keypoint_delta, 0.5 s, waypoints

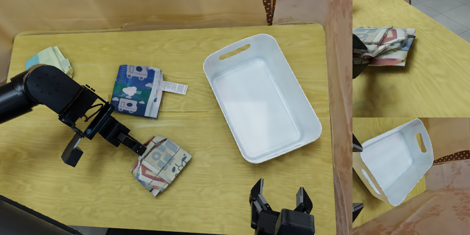R 114 673 5, 18 58 80, 97 1 -23, 72. L -222 816 113, 53 75 -39, -60 66 45, 9. Camera 871, -14 96 23, 99 15 0

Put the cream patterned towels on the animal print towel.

R500500500496500501505500499 L479503517567399452543401470
